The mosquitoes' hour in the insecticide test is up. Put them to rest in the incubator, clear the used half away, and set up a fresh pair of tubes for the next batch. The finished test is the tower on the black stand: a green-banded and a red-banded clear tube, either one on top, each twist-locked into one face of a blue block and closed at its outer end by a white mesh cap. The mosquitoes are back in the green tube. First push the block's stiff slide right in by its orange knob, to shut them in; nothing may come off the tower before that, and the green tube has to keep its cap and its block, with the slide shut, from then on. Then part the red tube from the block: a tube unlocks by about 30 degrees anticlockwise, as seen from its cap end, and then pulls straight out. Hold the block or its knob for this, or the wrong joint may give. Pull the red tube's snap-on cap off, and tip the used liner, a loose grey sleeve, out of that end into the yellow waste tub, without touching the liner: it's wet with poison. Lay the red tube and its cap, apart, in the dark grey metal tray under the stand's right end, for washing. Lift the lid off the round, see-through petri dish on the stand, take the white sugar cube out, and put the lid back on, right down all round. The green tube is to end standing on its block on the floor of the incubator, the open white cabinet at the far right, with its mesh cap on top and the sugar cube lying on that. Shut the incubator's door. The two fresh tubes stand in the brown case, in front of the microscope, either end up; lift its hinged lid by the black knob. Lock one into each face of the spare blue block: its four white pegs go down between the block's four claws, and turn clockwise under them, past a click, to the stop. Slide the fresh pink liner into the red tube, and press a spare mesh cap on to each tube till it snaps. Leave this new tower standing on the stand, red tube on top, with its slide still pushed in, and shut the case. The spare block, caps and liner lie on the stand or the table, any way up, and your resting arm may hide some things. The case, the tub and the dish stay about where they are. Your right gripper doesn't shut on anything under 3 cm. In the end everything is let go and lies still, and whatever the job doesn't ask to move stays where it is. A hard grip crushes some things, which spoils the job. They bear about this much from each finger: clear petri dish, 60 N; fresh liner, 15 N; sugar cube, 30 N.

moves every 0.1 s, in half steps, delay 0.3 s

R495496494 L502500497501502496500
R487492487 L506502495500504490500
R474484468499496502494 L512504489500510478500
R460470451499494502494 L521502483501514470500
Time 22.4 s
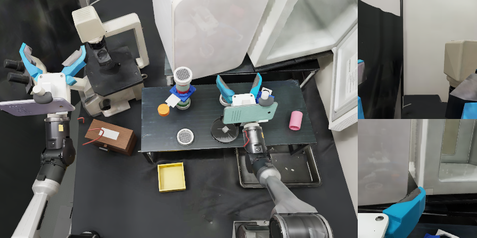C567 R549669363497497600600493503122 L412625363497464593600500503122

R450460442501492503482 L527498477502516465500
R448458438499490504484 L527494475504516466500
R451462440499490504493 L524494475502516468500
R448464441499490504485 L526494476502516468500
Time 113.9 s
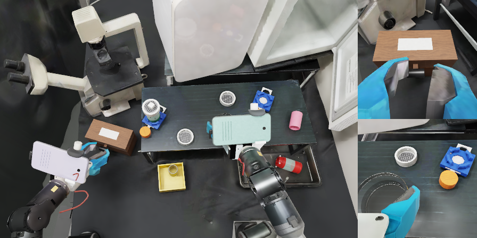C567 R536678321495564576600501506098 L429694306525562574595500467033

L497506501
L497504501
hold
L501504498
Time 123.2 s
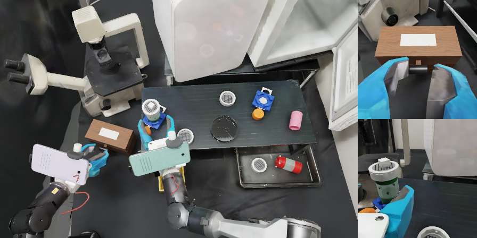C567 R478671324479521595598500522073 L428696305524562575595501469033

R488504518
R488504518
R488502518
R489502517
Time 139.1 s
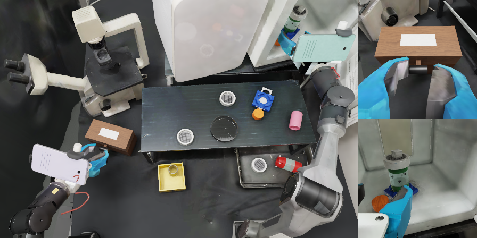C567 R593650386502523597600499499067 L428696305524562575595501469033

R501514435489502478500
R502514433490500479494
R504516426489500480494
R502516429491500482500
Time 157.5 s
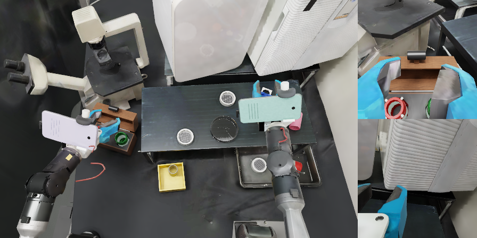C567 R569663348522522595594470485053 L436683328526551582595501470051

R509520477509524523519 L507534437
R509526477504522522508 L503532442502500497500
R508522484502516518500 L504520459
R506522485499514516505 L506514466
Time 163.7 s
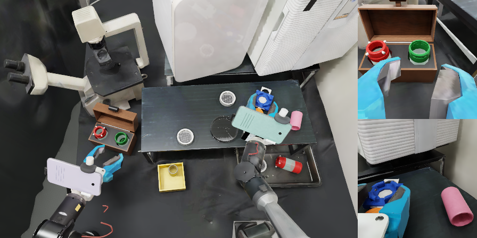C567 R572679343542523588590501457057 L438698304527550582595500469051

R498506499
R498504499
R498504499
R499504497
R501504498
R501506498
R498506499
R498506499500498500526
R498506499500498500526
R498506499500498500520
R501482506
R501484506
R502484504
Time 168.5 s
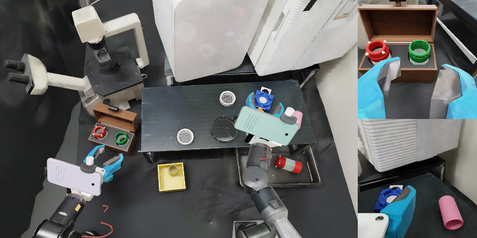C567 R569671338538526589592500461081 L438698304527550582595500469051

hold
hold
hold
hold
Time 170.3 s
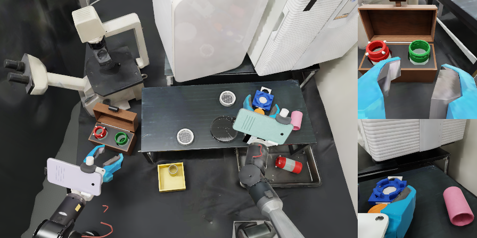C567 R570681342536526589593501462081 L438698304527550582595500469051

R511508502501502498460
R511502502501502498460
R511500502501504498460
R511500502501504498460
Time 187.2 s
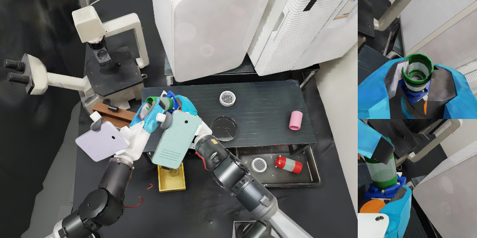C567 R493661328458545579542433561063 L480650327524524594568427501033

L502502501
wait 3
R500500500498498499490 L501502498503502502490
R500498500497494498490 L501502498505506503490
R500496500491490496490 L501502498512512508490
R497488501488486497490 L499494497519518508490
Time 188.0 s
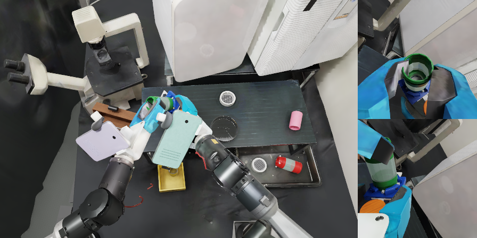C567 R494661329458546579541432561063 L480650327525523594569428500033

R493482503483480493490 L499490494523522509490
R493482503480476491490 L499488494527524511490
R494484501478472490490 L499490494525524510490
R494488498476470489490 L499492494526524515490
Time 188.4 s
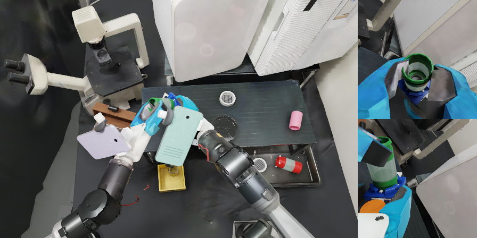C567 R495662329456554572534436569063 L481652327533517593572432487033

R496492495480476491490 L499492494521518512490
R496490495485484494490 L497492493516512508490
R497492493491490499490 L499492494512508508490
R498494492496494499490 L500494493509506511490
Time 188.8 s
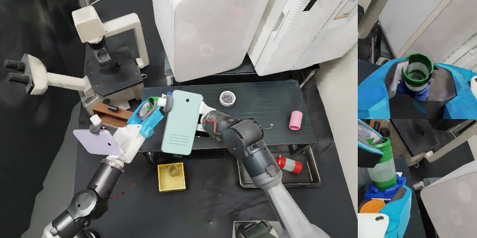C567 R494661330451566557519445581063 L481651328543508590572436471033

R497496491 L500494493508504510490
R495496489 L497494493508502510490
R495496489 L497494493506502509490
R496496492 L499494494506502509490
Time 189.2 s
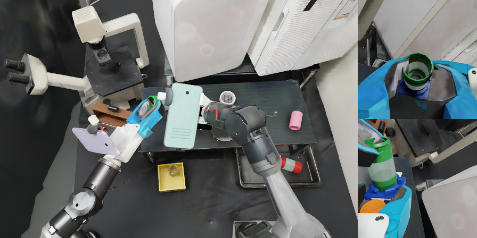C567 R494661331450568554517446583063 L481651328545506589570437468033

R497498493 L499496497504502508490
R499500494 L501500498504500505490
R501502496
hold
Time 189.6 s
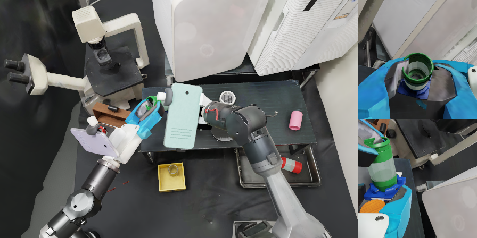C567 R494660330449568553516447583063 L480650327546505589572439466033

hold
hold
hold
L499500502498500499526
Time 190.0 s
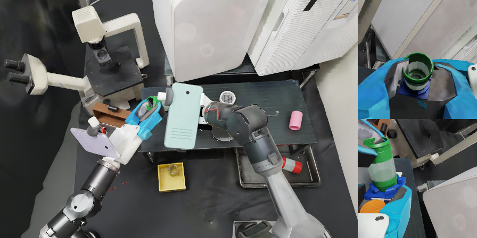C567 R494660330449568553516447583063 L481650327546504589573441465033

L499500502498500499526
L499500502498500499521
R500496507 L495500504494498491500
R499494509 L495498504495496489500
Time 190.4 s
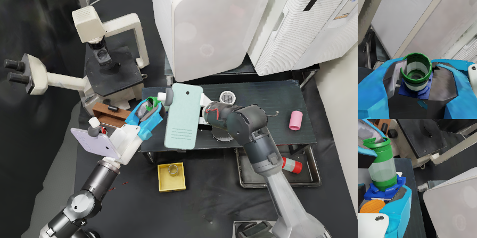C567 R494661329449569552515448584063 L481650326547504588575445463055

R499494509 L495498504495498489500
R500494507 L495498504497498493500
R500496507 L491496496
R499496504 L485494490
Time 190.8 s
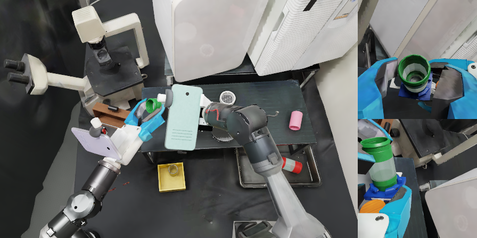C567 R494661329449569552515448584063 L482650326547505588572441464058

L473486472
L463480458
L450490452499496504500
L444504450497492508500
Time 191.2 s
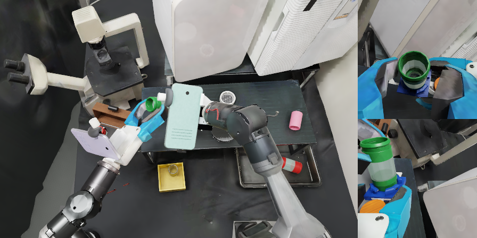C567 R494660330449568553515447583063 L480649325547505588573441464058

L437530457495490518500
L431548466493488524500
L447546478493490522500
L447552486490492522500
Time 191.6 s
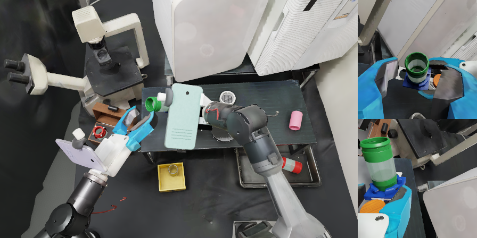C567 R494660330449568553515447583063 L472648317544507590575443467058

L442556490488492525500
L442556490488494525500
L436560495486492527500
L432562497485494529500
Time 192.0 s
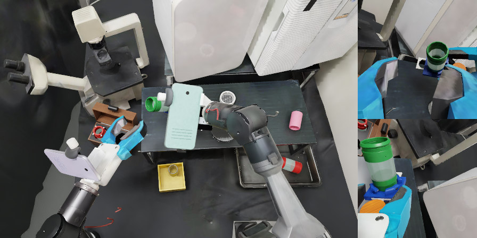C567 R494660330449568553516447584063 L463655314539517591583452473058

L443554498488496525500
L445554499489496524500
L442556500489496524500
L451546501491498520500
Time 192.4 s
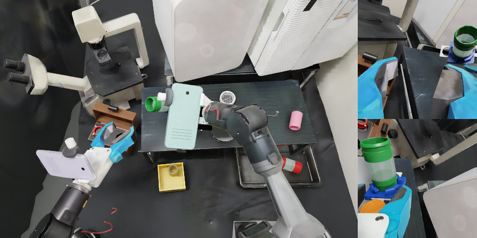C567 R494660330449568553516447584063 L453665313531530590591463481058

L448550501491498520500
L446556502491500520500
L453548502492500519500
L454546503495502518505
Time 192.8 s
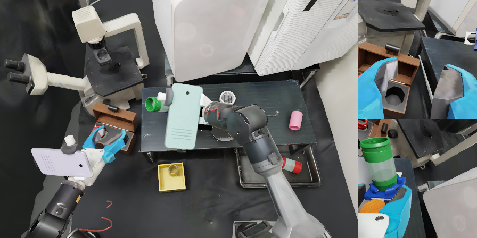C567 R494660330449568553516447584063 L444673314526539588595472484058

L452548506497502519505
L454546507498500518500
L457548510498500518500
L457546514498500518500
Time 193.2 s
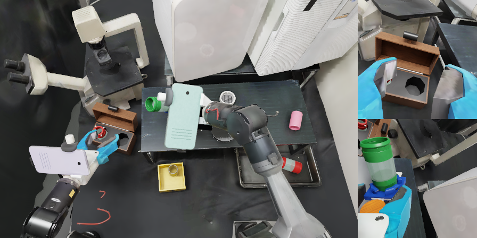C567 R494660330449568553516447584063 L435682314521547586597482487062

L458546515499502519500
L469534513501502513500
L477530513500502510500
L479528513500500510500
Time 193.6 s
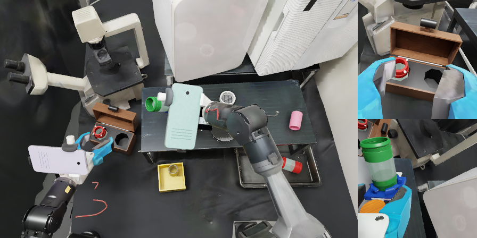C567 R494660330449568553516447584063 L428690315516550585599491487062

L482526512502500508500
L482522512500500507500
L483518510500500507500
L487514508
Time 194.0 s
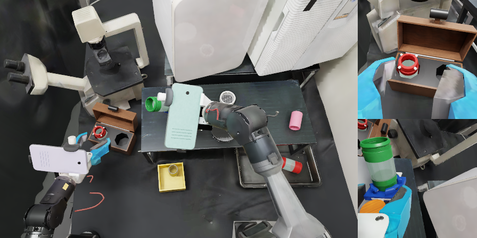C567 R494660330449568553516447584063 L425695316514551585599495486062

L489516509501498506500
L489516509
L486516510502498504500
L490512508
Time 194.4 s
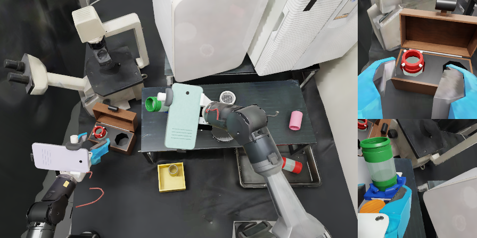C567 R494660330449568553516447584063 L423698317513553584599498486062

L495506504
L495502504
L495502504
L496502502
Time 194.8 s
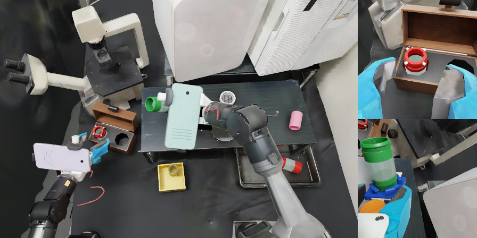C567 R494660330449568553516447584063 L422700317512553584599499486062

L498502503
L498502503
hold
hold
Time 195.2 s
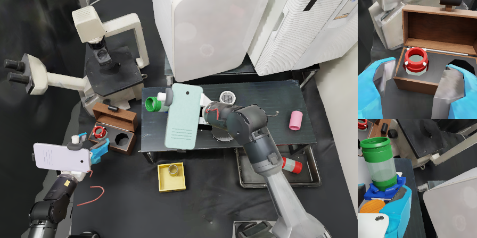C567 R494660330449568553516447584063 L422700318512553584599500486062

hold
hold
L500506507
L500510514
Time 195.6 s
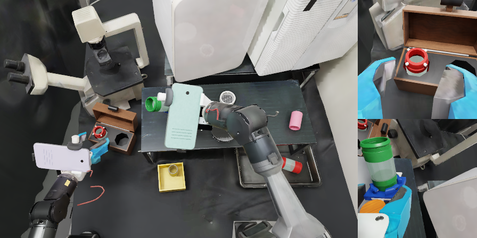C567 R494660330449568553516447584063 L422700318512552584599500486062

L501514523
L503516528
L504510522
L505508521
L507508519
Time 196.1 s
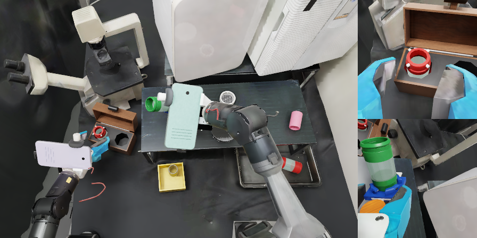C567 R494660330449568553516447584063 L421703322511553584599500487062

L508508517
L510508517
L510506514
L509506516
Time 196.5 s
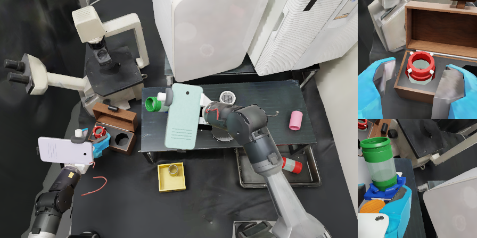C567 R494660330449568553516447584063 L421705324510553584599500488062

L510506514
L509504511502502501460
L508500506502502501460
L506498502500502500460
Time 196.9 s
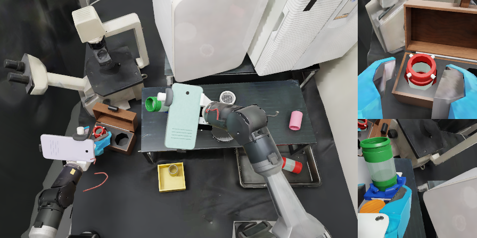C567 R494660330449568553516447584063 L421706327510553584599500488062

L504498501499502502468
L504498501499502502468
L506498499500502500468
L503498499
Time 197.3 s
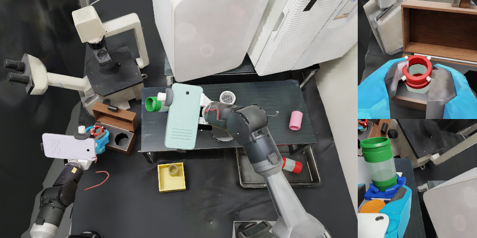C567 R494660330449568553516447584063 L422706327511552584599500488033

hold
hold
hold
hold
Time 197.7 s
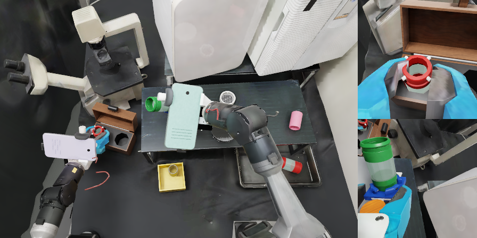C567 R494660330449568553516447584063 L422707327511553584599501486033

hold
R505498506499502502490 L500490500
R512494511499504504490 L500480500
R524488521499508509490 L500462500
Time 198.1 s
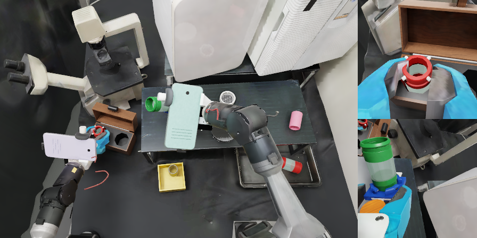C567 R494660330449568553516447584063 L422707327511553584599501486033

R535482531498512513490 L500448500
R531480529500512514490 L502436501
R523482523499508512490 L502430501
R508488513500504507490 L502428501
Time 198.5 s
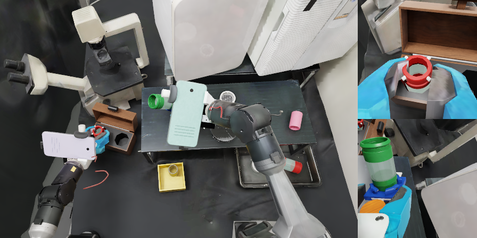C567 R498659332449567554521449583063 L422704327511555583599499487033

R501490506 L502428501
R496494502 L504428501506502502490
R496494502 L504430501506502502490
R496494502 L519428493503504502490
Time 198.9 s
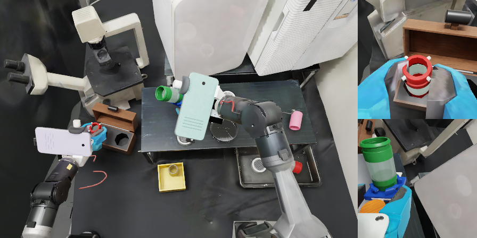C567 R501658335449565556527450582063 L422694327511555583599499487033

R496494502 L529428489503508502490
R498494503 L546428485503510502490
R499496502 L556430485505514503490
L549440488504512501490
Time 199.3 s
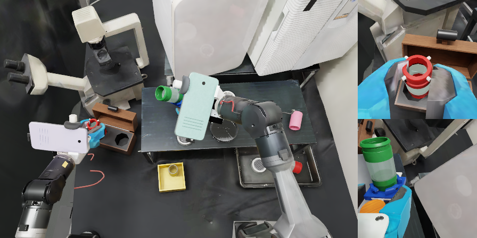C567 R501657335448565556527450582063 L425686326513556582599499485033

L551440493506510502490
L558440496506510502490
L554446498507508500490
L555446501507510500490
